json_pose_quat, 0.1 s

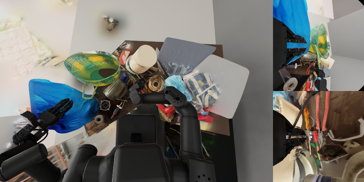R 500 -36 54, 44 -28 -85, 74 65 17, 11. L 267 434 353, 75 -32 -58, -38 -92 2, 21. Camera 263 11 967, 15 1 -99, 5 -100 0
{"right": {"position": [0.500, -0.036, 0.054], "rotation": [0.271, 0.416, 0.868, -0.034], "gripper": 0.011}, "left": {"position": [0.267, 0.434, 0.353], "rotation": [0.096, 0.872, -0.168, 0.450], "gripper": 0.021}}

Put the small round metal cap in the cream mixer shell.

{"right": {"position": [0.501, -0.041, 0.050], "rotation": [0.271, 0.426, 0.862, -0.038], "gripper": 0.012}}
